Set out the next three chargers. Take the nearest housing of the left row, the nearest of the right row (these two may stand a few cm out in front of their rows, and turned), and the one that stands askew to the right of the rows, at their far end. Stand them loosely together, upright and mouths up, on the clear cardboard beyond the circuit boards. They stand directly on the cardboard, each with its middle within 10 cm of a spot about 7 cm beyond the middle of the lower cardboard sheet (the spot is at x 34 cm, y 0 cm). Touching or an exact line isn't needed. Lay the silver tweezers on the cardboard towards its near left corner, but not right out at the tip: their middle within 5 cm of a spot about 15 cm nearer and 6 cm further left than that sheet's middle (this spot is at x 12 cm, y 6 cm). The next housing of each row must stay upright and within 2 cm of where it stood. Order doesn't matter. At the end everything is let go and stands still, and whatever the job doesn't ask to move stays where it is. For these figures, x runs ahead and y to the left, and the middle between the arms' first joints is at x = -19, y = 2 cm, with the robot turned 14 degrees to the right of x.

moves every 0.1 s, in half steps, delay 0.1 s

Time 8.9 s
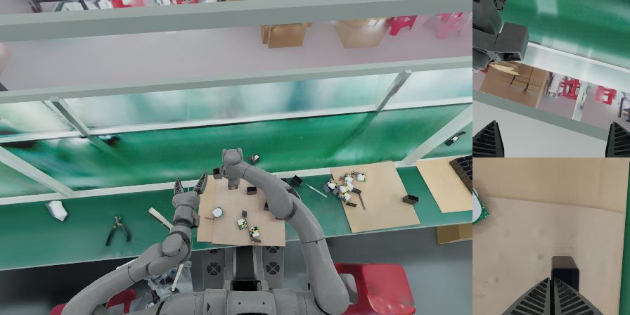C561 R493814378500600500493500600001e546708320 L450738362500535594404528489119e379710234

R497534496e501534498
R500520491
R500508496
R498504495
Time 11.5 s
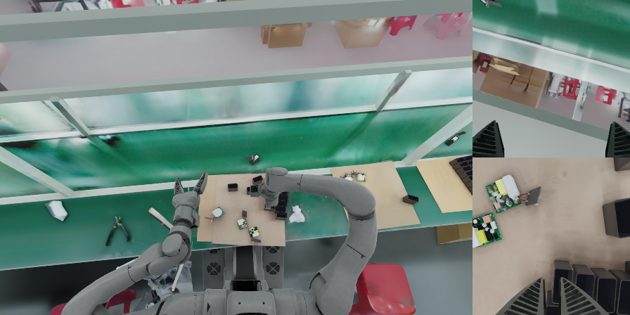C561 R539804348501600499508501600015e600690311 L450738362500535594404528489119e379710234

R589502450502506501500
R567500467e560486441
R536498487e529484466
R504490509505498503500
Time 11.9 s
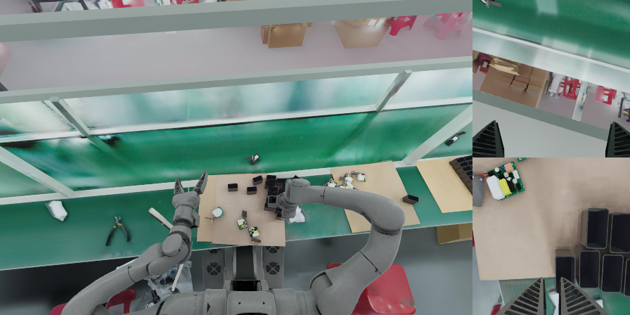C561 R557806336501600498512502599015e615690300 L450738362500535594404528489119e379710234

R496494512
R497498505
R497498505
R497498505
R499498506
R500498504
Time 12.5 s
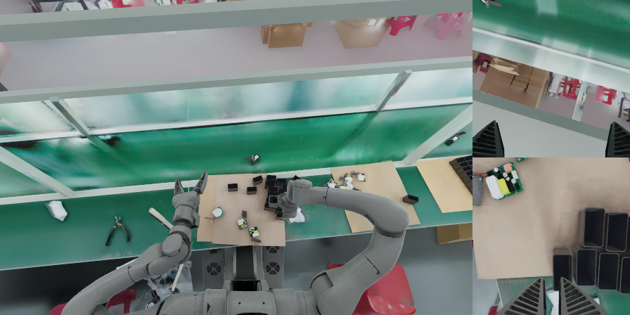C561 R557805337500600499511501599015e616689298 L450738362500535594404528489119e379710234

hold
hold
hold
R501532498
R499562497
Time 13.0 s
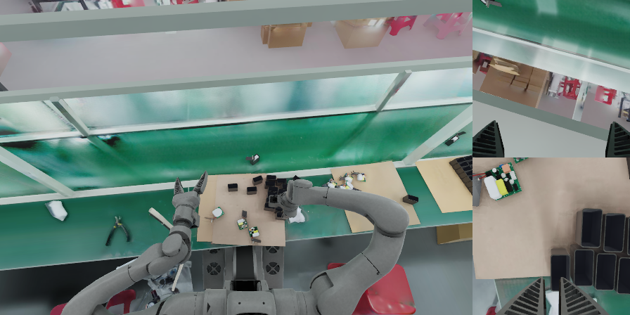C561 R557805338500600500511500599015e616690298 L450738362500535594404528489119e379710234

R501572494
R502570492
R500550496
R500534496
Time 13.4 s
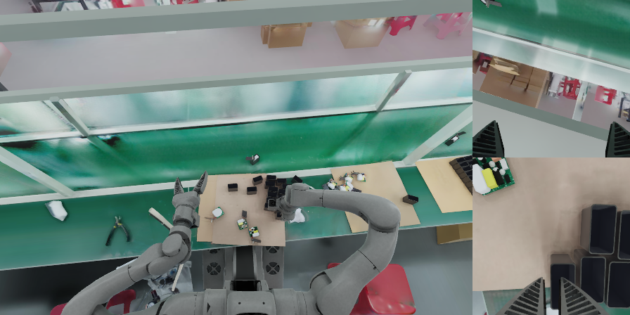C561 R557817337500600500511500599015e616696300 L450738362500535594404528489119e379710234

R501512498500498500485
R500500500500498500485
R498494499
R500494500e495484502
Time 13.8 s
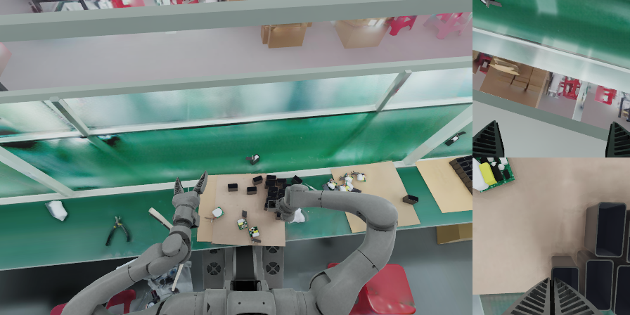C561 R557820337500600500510500599001e616697301 L450738362500535594404528489119e379710234

R500470500e497472496
R496444503
R495414502
R494394503
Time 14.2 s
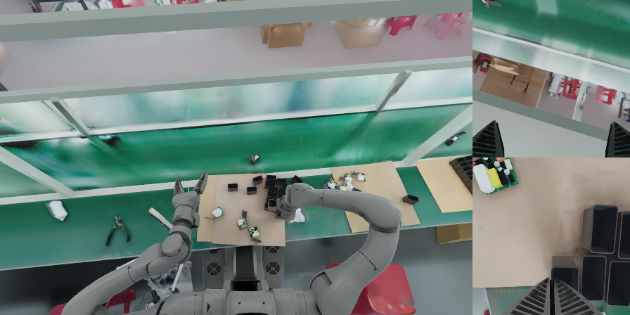C561 R557813337500600500509500600001e615692300 L450738362500535594404528489119e379710234

R475420514
R458452521500498500500
R474482511
R492496498
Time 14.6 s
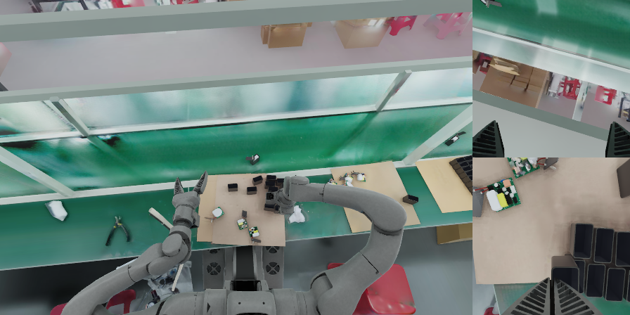C561 R552799340500600501508499600001e613684300 L450738362500535594404528489119e379710234

R497500494
R497500494
R497500494
R497500494
hold
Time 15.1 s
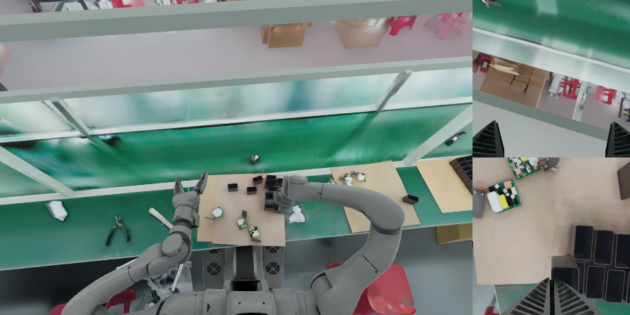C561 R551799340500600500508500600001e612684301 L450738362500535594404528489119e379710234

hold
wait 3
R474500511501498498500
R447500524500496500500
R412504540500492500500
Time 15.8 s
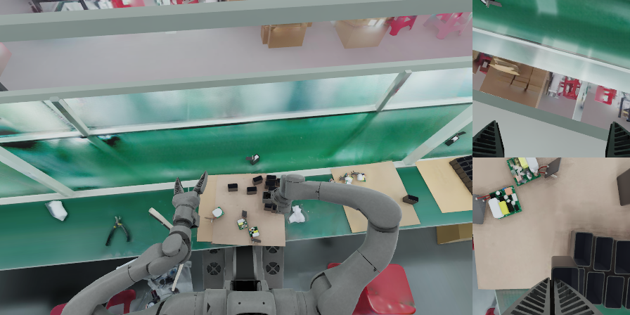C561 R548799341500600500508500600001e608684304 L450738362500535594404528489119e379710234

R383504547500492500500
R369508549500490500500
R366510550499488497500
R362508552499488497500
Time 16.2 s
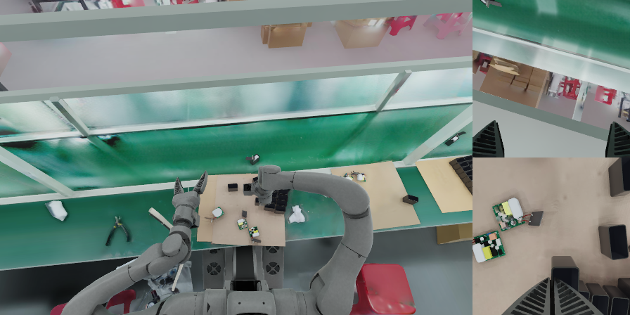C561 R522798352500600499503501600001e585686316 L450738362500535594404528489119e379710234

R360506558503488499500
R368512555502488501500
R374518552502488501500
R403554540503490499500
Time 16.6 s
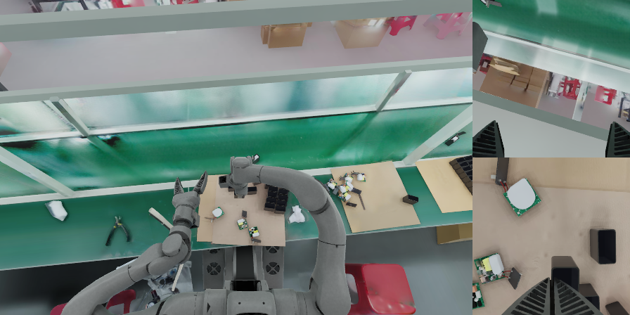C561 R498799362500600499497501600001e562692320 L450738362500535594404528489119e379710234

R429590528501492498500
R464596513
R486584502
R501556503e498552499
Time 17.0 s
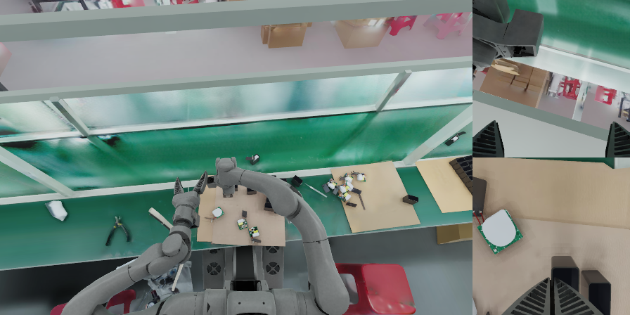C561 R486814366500600499493501600001e547705320 L450738362500535594404528489119e379710234

R503536506e502538501
R506520501
R506506505
R507502508
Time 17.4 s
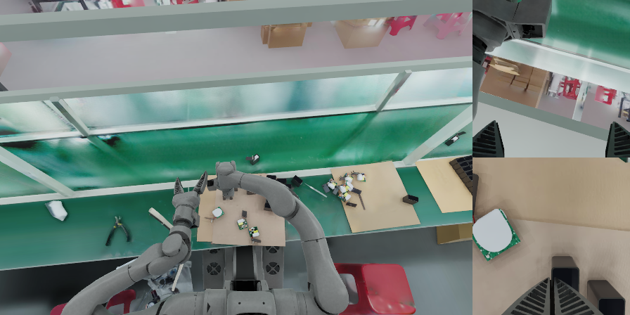C561 R485820366500600499493501600001e546711320 L450738362500535594404528489119e379710234

R507502508
R506502510
R505502507
R505502507
R505502507
R505502507
R505500507503498499516
R503498506503500499516
R505468507503500499512
R505438507
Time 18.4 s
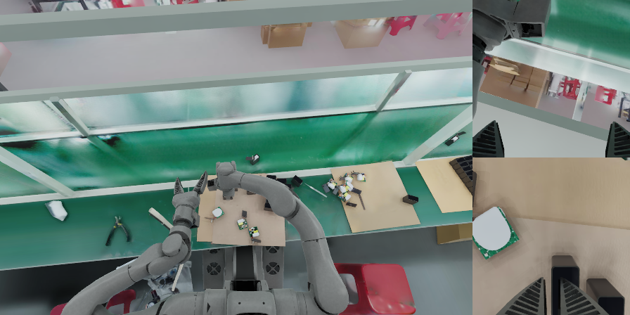C561 R486819366500600499493501600015e547710320 L450738362500535594404528489119e379710234

R540414514500510500500
R572406522500522500500
R609438534502532501500
R626472539502538501500
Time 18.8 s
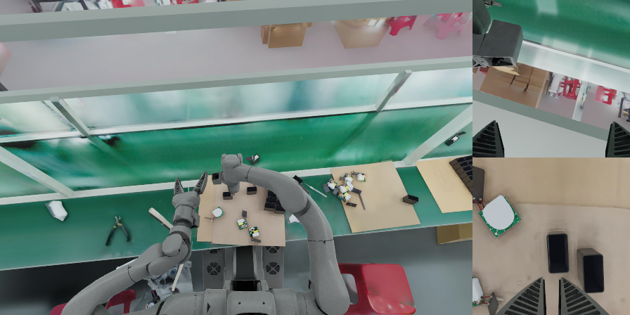C561 R495805368500600499502501600015e555701321 L450738362500535594404528489119e379710234

R638492538500540500500e597500503
R637496535500540500500
R640502534500540500500
R639502532500540500500
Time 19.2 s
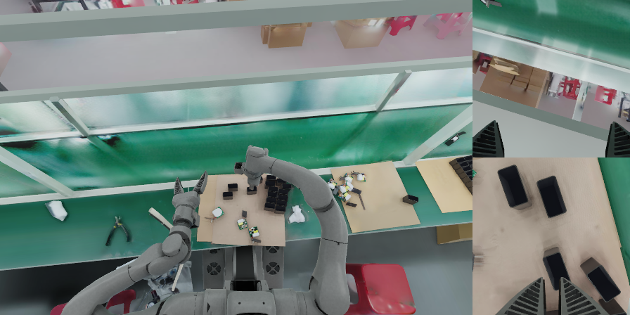C561 R522803376500600500528500596015e573700322 L450738362500535594404528489119e379710234

R639502532500540500500
R640504530500540500500
R642502531500540500500
R642504531500538500500e549498483
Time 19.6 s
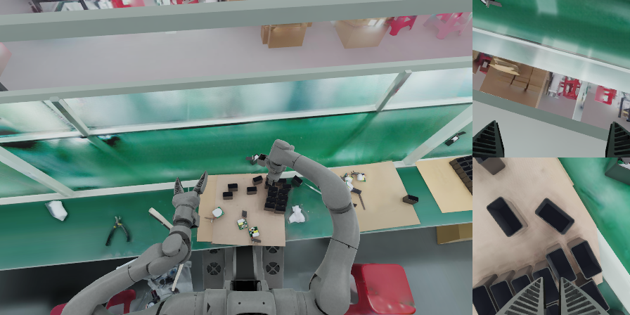C561 R548803382500600500553500585015e587701319 L450738362500535594404528489119e379710234

R638508529500532500500e540500485
R626506539502524501500
R607510533502514501500
R582514525
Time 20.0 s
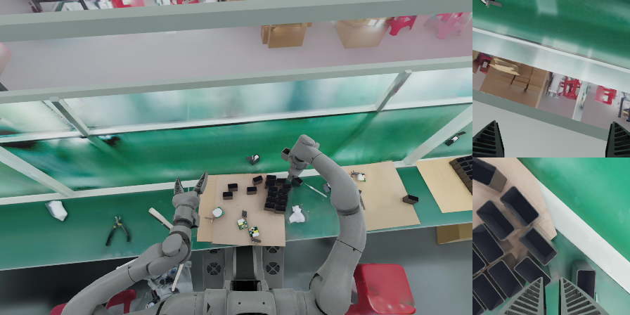C561 R574805388500600499569501572015e594702316 L450738362500535594404528489119e379710234

R544510511
R518504505
R505500503
R505500503
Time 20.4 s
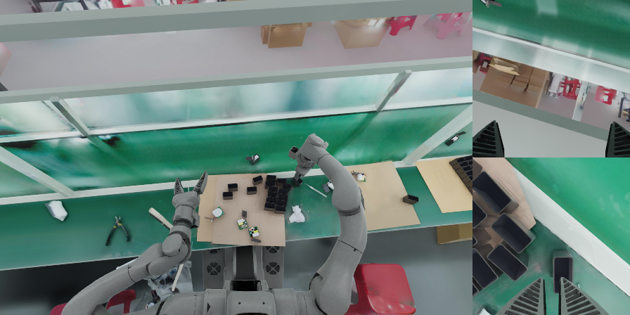C561 R582806390499600500570501571015e596703315 L450738362500535594404528489119e379710234

R505502503
R506502501
R506500501
R504500502
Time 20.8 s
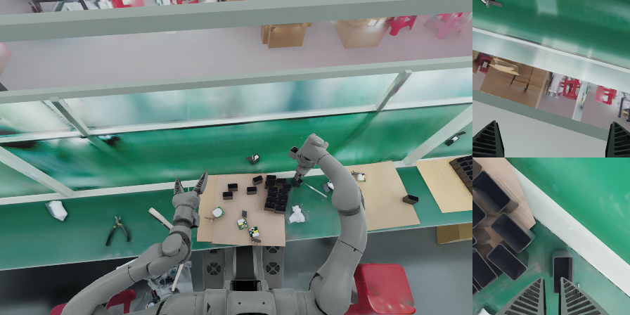C561 R582807390499600500570501571015e596704315 L450738362500535594404528489119e379710234

hold
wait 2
R502528501
R503558499
R496570495
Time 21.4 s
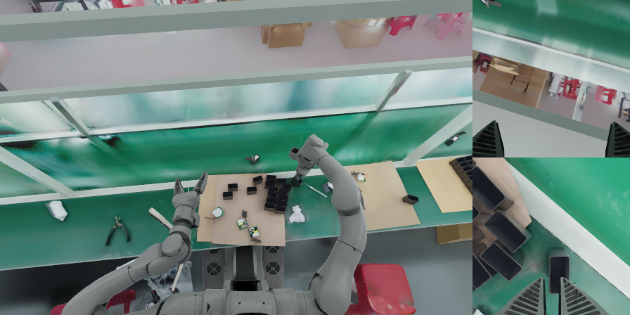C561 R583810391501600500570499572015e596705315 L450738362500535594404528489119e379710234

R490568493
R489548494
R488532496
R488510498499500502485
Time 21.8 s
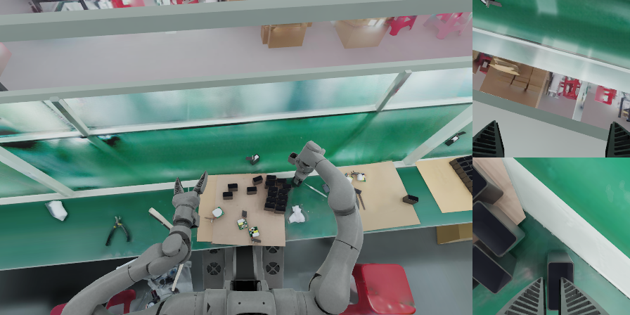C561 R584821390501600500570499572015e596712316 L450738362500535594404528489119e379710234

R488498498499500502485
R489494499
R490492497
R490466497
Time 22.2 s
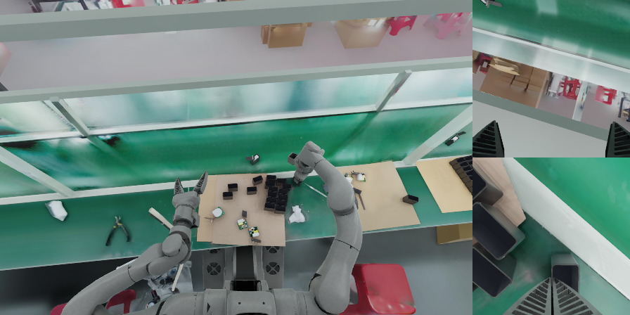C561 R583821390501600500569499572000e596711316 L450738362500535594404528489119e379710234

R493440496
R473414495500496500500
R455400492500492500500
R439428491500488500500
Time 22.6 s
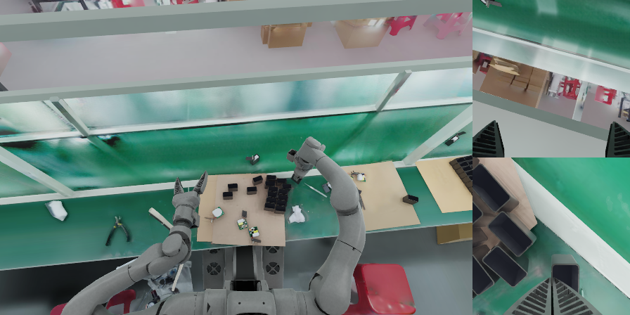C561 R578807389500600500567501574000e595705316 L450738362500535594404528489119e379710234

R438464490500488500500
R457488491500494500500
R480494494
R493496496
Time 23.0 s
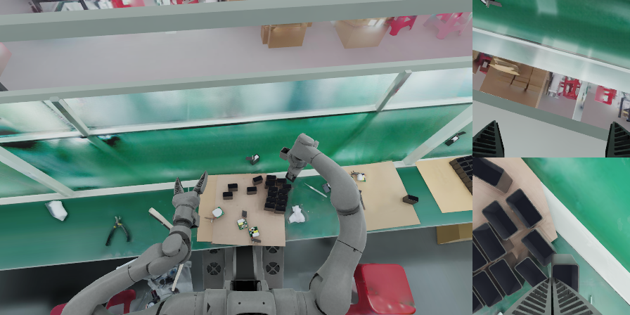C561 R571803388501600500563499577000e594700316 L450738362500535594404528489119e379710234

R490498497
R491498495
R491498495
R495498497
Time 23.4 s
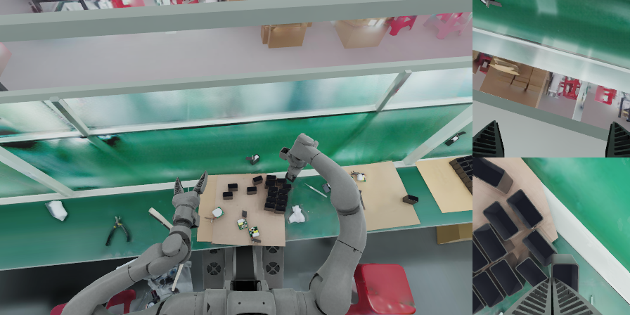C561 R571802388501600500563500577000e594700316 L450738362500535594404528489119e379710234

hold
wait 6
R475500492500492500500
R449500480500486500500
R410500465500476500500
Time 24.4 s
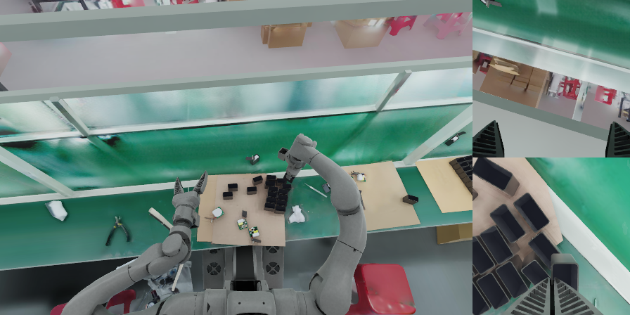C561 R567802387500600500561500579000e593699316 L450738362500535594404528489119e379710234

R385502456500468500500
R371502449500464500500
R368502447500464500500
R366502446499464497500
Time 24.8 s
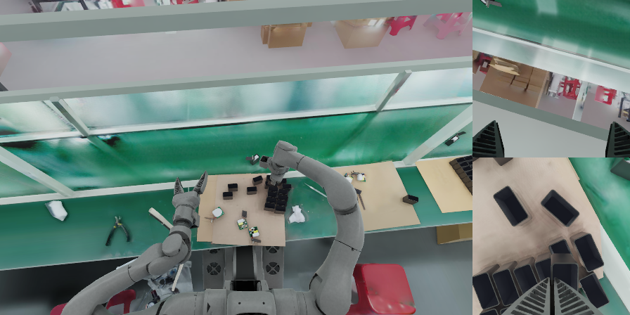C561 R540802377499600500540500592000e586697318 L450738362500535594404528489119e379710234

R366504446499464497500
R363506442498462499500
R363506442500462500500e417488508
R361506446500462500500e408490504
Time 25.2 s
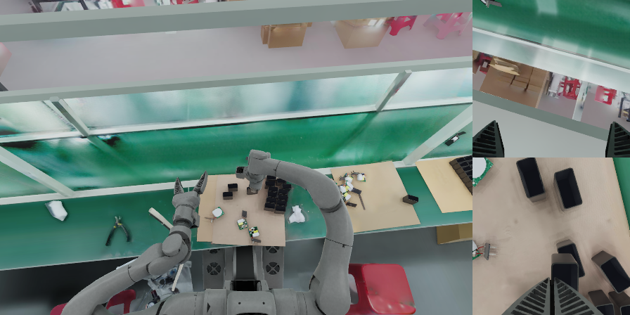C561 R517802367500600500520500598000e574696321 L450738362500535594404528489119e379710234

R362504449501462498500
R386538459501468498500
R408570468502474501500
R451582481500486500500
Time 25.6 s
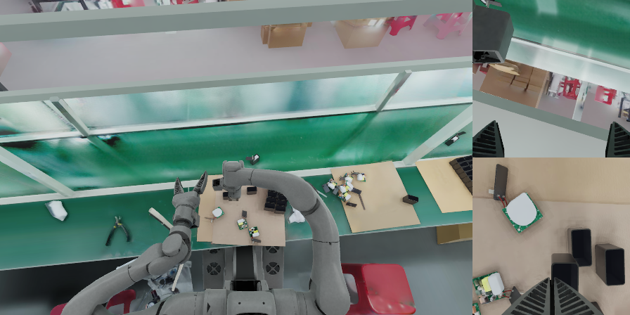C561 R492806358500600500497500600000e557697321 L450738362500535594404528489119e379710234

R483580493500494500500
R499558502
R500540500
R502520505
